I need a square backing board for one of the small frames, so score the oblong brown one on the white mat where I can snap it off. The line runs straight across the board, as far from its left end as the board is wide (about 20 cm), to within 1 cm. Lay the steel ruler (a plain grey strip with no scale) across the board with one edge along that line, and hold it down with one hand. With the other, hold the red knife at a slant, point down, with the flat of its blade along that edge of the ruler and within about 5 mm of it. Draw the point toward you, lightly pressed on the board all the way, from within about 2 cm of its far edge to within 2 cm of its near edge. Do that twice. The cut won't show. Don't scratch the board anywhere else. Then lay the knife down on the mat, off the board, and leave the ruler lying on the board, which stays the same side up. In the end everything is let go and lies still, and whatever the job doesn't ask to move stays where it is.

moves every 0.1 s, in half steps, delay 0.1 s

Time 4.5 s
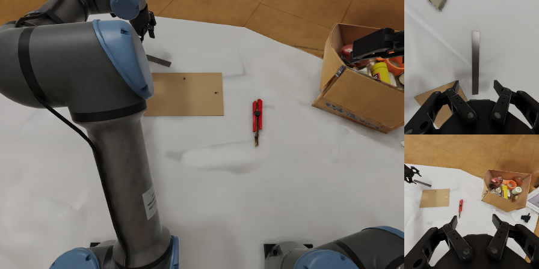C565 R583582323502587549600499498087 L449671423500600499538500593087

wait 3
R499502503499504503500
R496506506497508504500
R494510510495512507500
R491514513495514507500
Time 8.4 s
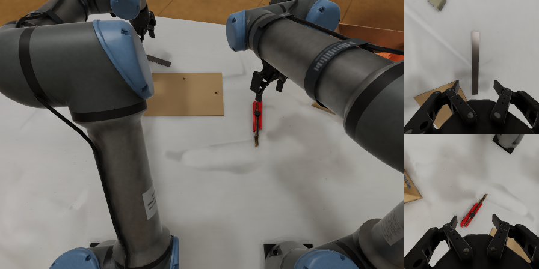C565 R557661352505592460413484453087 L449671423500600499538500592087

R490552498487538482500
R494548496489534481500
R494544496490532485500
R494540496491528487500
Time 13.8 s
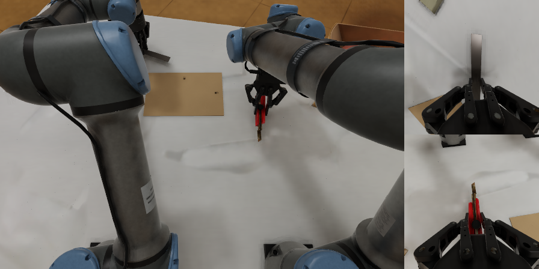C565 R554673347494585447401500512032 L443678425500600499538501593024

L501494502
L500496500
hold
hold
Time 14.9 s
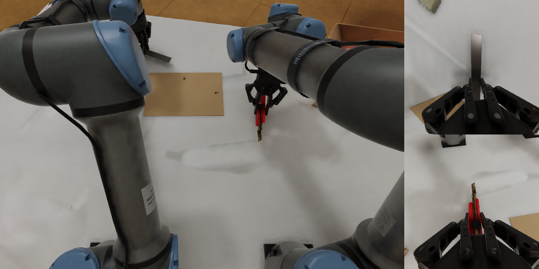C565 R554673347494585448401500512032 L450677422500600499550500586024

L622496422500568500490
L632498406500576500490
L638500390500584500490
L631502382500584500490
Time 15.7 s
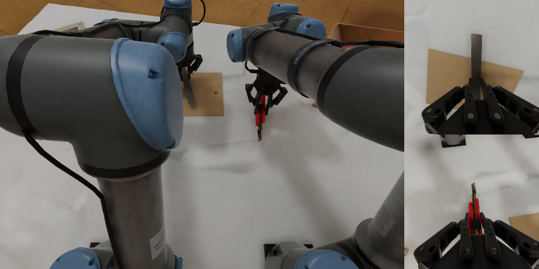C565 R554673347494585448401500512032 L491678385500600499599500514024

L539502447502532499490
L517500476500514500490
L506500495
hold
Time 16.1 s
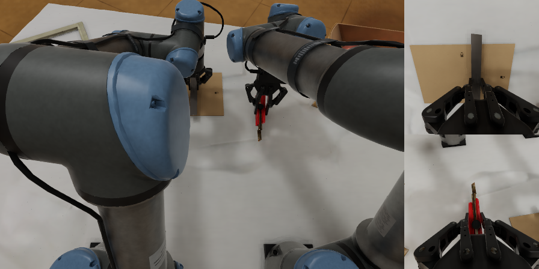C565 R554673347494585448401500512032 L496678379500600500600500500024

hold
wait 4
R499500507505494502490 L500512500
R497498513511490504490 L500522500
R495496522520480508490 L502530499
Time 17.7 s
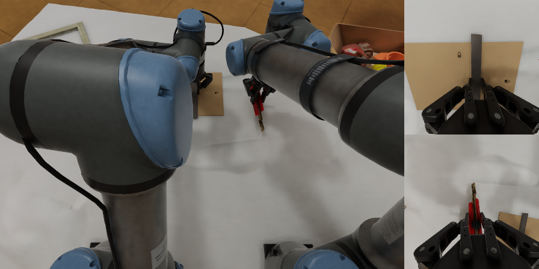C565 R551669359494598481405489472032 L496685379500600500600500500024

R489484523524474508490 L499502498500500500519
R489482523524476508490 L500502500500500500519
R488480521522476509490 L500500500500500500511
R487480520524476508490 L500494500
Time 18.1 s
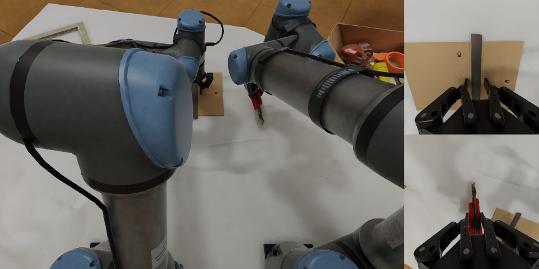C565 R549665363491599495411490456032 L496685379500600500600500500043

R486480520522476509490 L500486500
R485482519525476510490 L500484500503504501500
R485482519522478509490 L499484503506508499500
R485484519524478508490 L499488503511516499500
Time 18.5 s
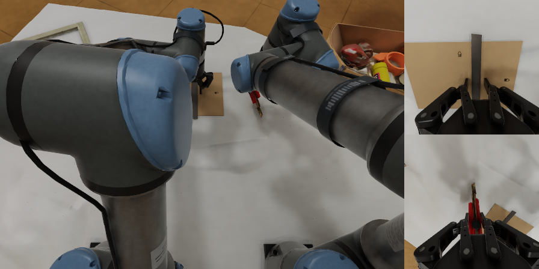C565 R546661367484598510420493440032 L496683379500600501600500497043

R483482520522476509490 L501490502513520498500
R479484517523474511490 L499490503515528499500
R478484518522476509490 L499490503519532497500
R478488518524476508490 L499490503520536495500
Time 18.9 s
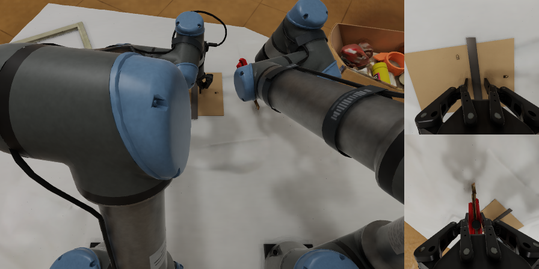C565 R542658371476595521430498428032 L496682379502599511598500480043

R478488518524476508490 L499492503520536495500
R474490515524476508490 L501492502519536493500
R476492514522478509490 L500494500519536493500
R473494513522478509490 L500494500518534491500
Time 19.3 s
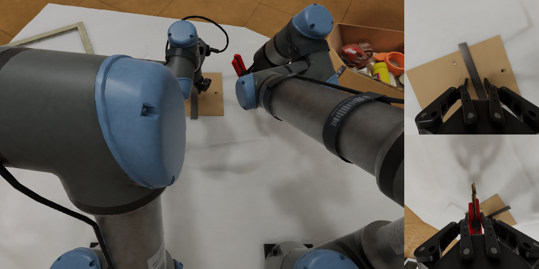C565 R538655374467589531442507419032 L496682379510597521591500458043

R473496513522476509490 L499494503518534491500
R473498513522476509490 L499492503517534489500
R473500513521478507490 L499494503517536489500
R472500511521478507490 L500494500516536488500
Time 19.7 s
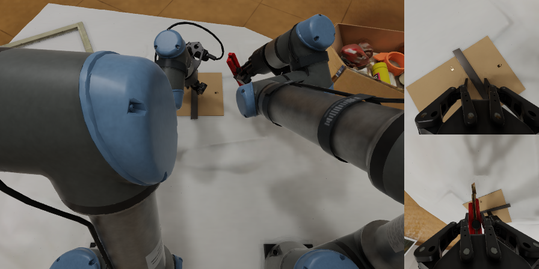C565 R532654376458582538453516413032 L496681379522594528579500439043

R471500510521480507490 L501496502516536488500
R470502508520478508490 L500496500515536486500
R471504510520480508490 L501496502514536487500
R471506510519480506490 L500500500513534485500
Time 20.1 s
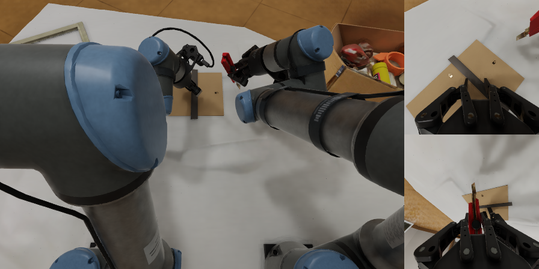C565 R527654378449575542464526410032 L496680380536588530564500423043

R471506510519480506490 L500500500512534483500
R470506508519480506490 L499502498512534483500
R470506508519480506490 L499500498510536484500
R470506508519482506490 L501502497507536483500
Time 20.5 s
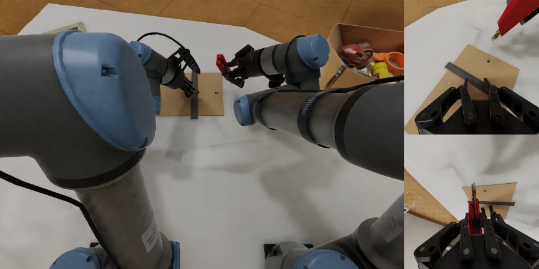C565 R522654380441568544473534410032 L496680379549583527548500412043

R470508508517482507490 L500500500506536481500
R470510508517482507490 L501500502506536481500
R470510508517482507490 L500500500506534481500
R472510507517482507490 L500502500506534481500
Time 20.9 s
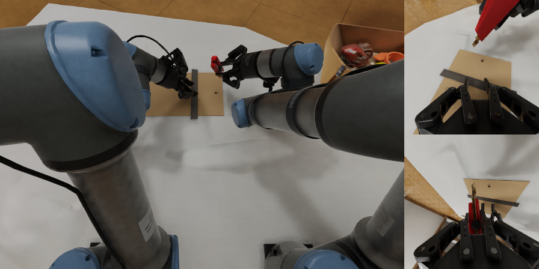C565 R516655381433561544481543412032 L496681379564575517526500404043

R472510507517482507490 L500504500506534479500
R482508504511488504490 L499502503503524487500
R482508504511490504490 L498502501502518490500
R482508504511490504490 L500502500500514491500
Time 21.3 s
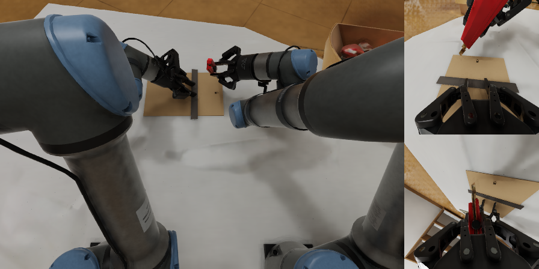C565 R513656382428555543487550414032 L496681379572569507510500401043

R481508503511490504490 L500502500500514491500
R483508502508490503490 L501500502499510494500
R483508502509490505490 L498502501500508496500
R480508505511488504490 L498502501502508495500
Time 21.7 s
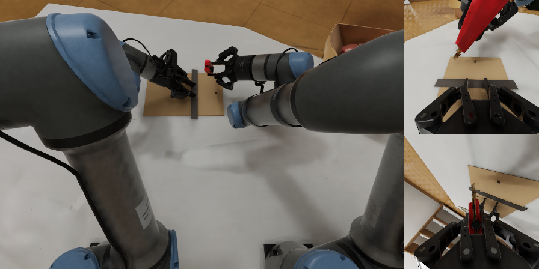C565 R508657383423549541492556417032 L496682378576565501502499400043

R487508502508494503490
R490506503505494502490 L499502503
R489508501505494502490 L499504503
R487508502506492504490 L499504503
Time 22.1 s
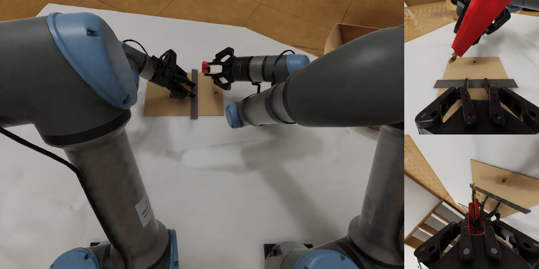C565 R506658383421547540494559419032 L496682378577564500500500400043

R489508501508494503490 L501502502
R491508500505494502490 L500502500
R492506502504494500490 L500502500
R492506502504494503490 L500502500
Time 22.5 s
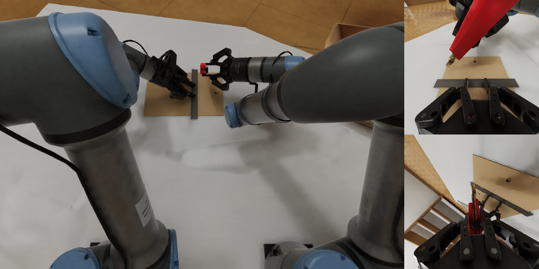C565 R504658384419544538497562422032 L496683379577564500500500400043

R492506502504496503490 L500504500
R494508501504496503490
R496506500
R496506500503496501490
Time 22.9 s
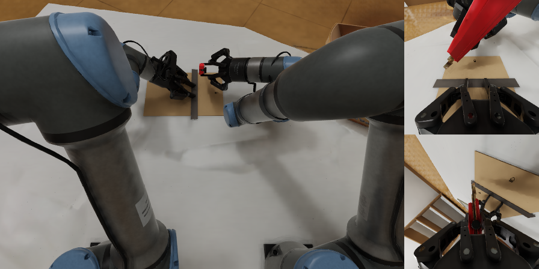C565 R503659384417542537498564423032 L496683379577564500500500400043

R496504500 L500502500
R494506501504496500490
R496506500
R496506500 L500502500
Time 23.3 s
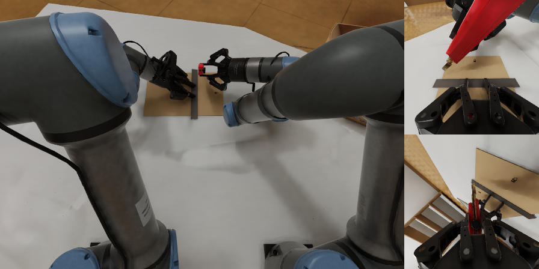C565 R502659384417541537499565424032 L496683379577564500500500400043

R496504500501498502490
R496504500503498501490
R496506500504496503490 L500502500
R497506499 L500504500
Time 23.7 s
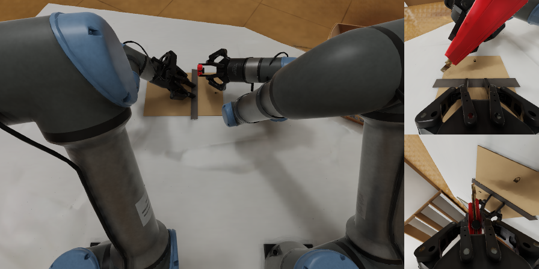C565 R501659384416540536499566425032 L496684379577564500500500400043

R496506500503496501490 L500504500
R497504499 L500504500
R498504501 L500504500
R499506498 L500504500
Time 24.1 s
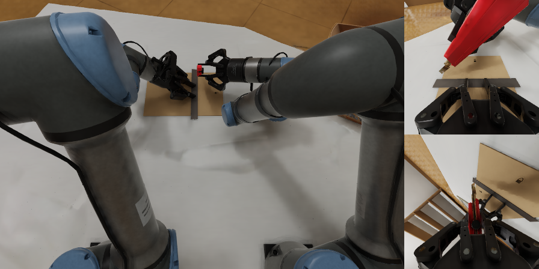C565 R501659384415539536500567426032 L496684379577564501501500400044

R500506500 L499504498
R499506498 L499504498
R500504500 L499504498
L499504498
L499504498
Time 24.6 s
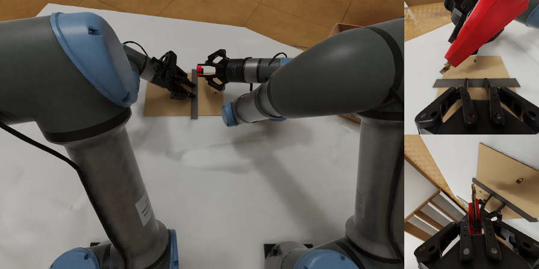C565 R501660384415539535500567426032 L496684379577564501501500400044

L499504498
L499504498
L499504498
L499504498
L499504498
L499504498
R498512501 L499504498
R495522503 L499504498
R495524503 L499504498
R496516500 L499504498
R499510498 L499504498
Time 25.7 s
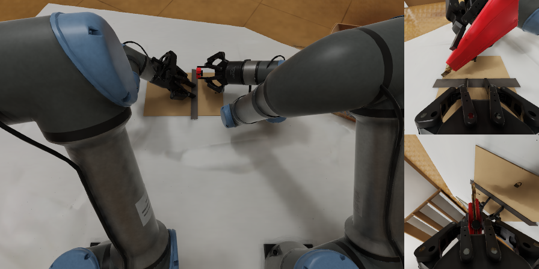C565 R500664385415539535500567426032 L496684379577564501501500400044

R497508499 L499504498
R499504498 L499504498
R498504496 L499504498
R500504491 L499504498
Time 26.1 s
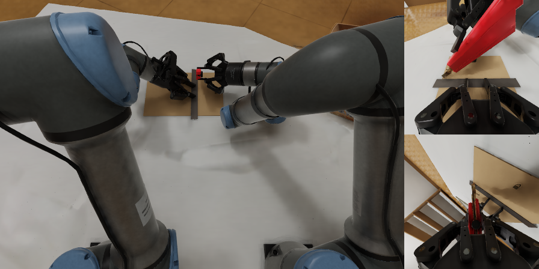C565 R500664385415539536500567426032 L496684379577564501501500400044

R500504487 L499504498
R499504480 L499504498
R498502479 L499504498
R498500474 L499504498
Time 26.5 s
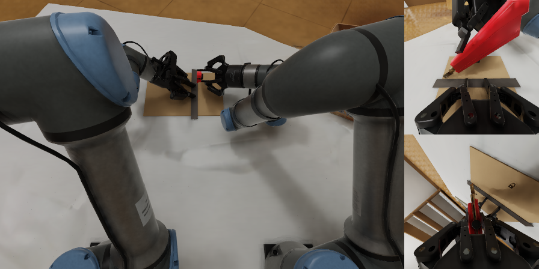C565 R500665381415539536500567426032 L496684379577564501501500400044

R499500471 L499504498
R499500467 L499504498
R499498467 L499504498
R499498467 L499504498
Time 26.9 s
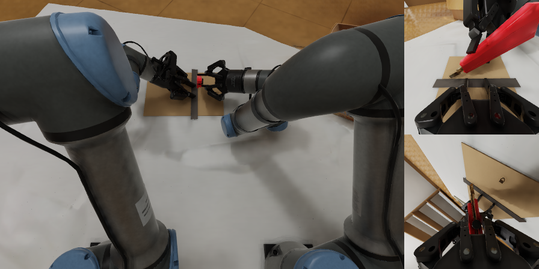C565 R500665377415539535500567426032 L496684379577564501501500400044

R498498468 L499504498
R498498470 L499504498
R498498468 L499504498
R500498469 L499504498
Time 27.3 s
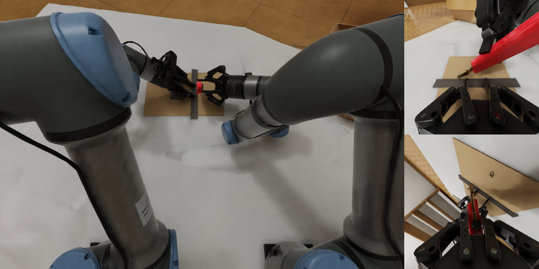C565 R500665370415540535500567426032 L496684379577564501501500400044

R499498467 L499504498
R500498469 L499504498
R498498468 L499504498
R498498468 L499504498
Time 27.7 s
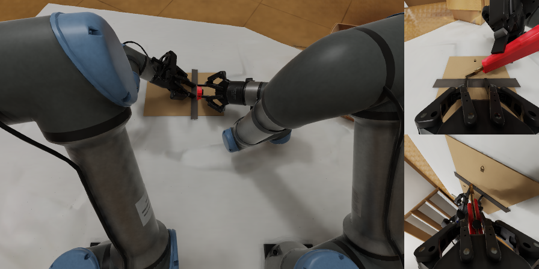C565 R500666365415540535500567426032 L496684379577564501501500400044

R499498467 L499504498
R500498469 L499504498
R500498469 L499504498
R498498468 L499504498
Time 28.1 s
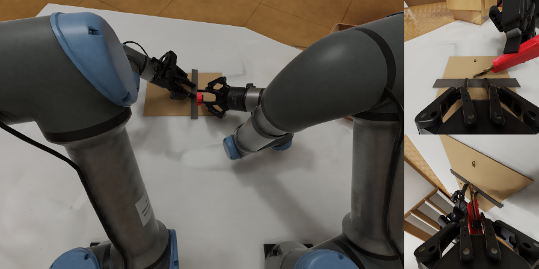C565 R500666360415540535500567426032 L496684379577564501501500400044

R499498467 L499504498
R499498467 L499504498
R500498469 L499504498
R498498470 L499504498
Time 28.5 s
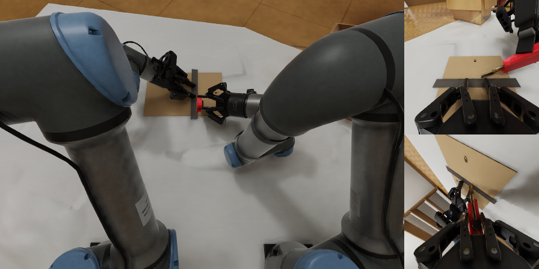C565 R500666354415540535500567426032 L496684379577564501501500400044

R498498470 L499504498
R498498468 L499504498
R499498467 L499504498
R499498467 L499504498
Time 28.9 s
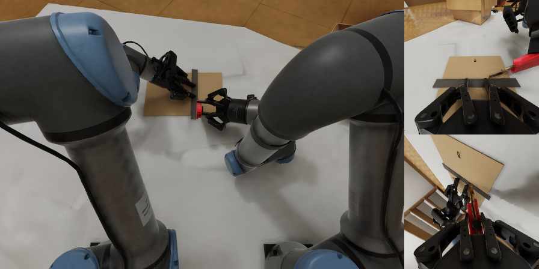C565 R500666348415540535500567426032 L496684379577564501501500400044

R500498469 L499504498
R500498469 L499504498
R500498469 L499504498
R499500467 L499504498
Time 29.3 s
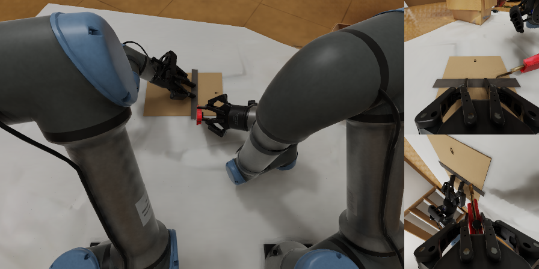C565 R500666343415540535500567426032 L496684379577564501501500400044

R498500470 L499504498
R499500471 L499504498
R499500476 L499504498
R499500480 L499504498
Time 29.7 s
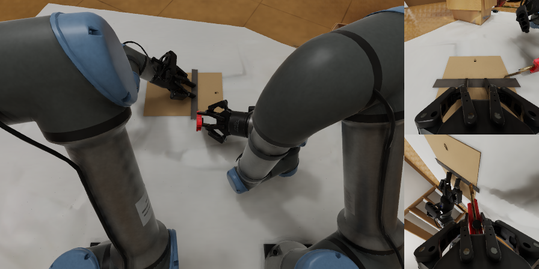C565 R500666338415539535500567426032 L496684379577564501501500400044

R500500487 L499504498
R499488494 L499504498
R499476498 L499504498
R506468499 L499504498
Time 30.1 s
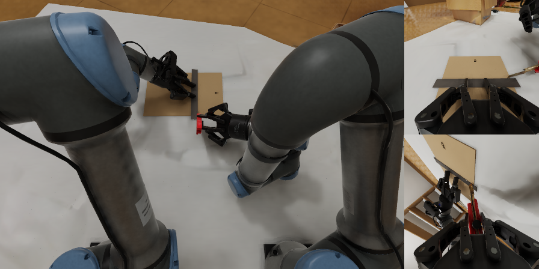C565 R500663336415540535500567426032 L496684379577564501501500400044

R515470499 L499504498
R520472499 L499504498
R520472499 L499504498
R520472499 L499504498
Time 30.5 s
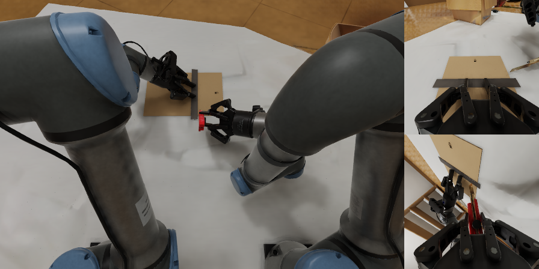C565 R504659336415540535500567426032 L496684379577564501501500400044

R520472499 L499504498
R512480501 L499504498
R504490500 L499504498
L499504498
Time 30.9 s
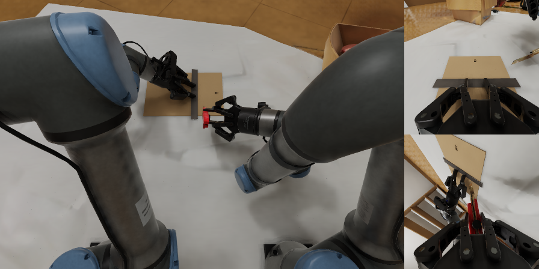C565 R506656336415540535500567426032 L496684379577564501501500400044

L499504498
L499504498
L499504498
L499504498
L499504498
L499504498
L499504498
L499504498
L499504498
L499504498
R497504513 L499504498
R490510547 L499504498
R482520596 L499504498
R478526638 L499504498
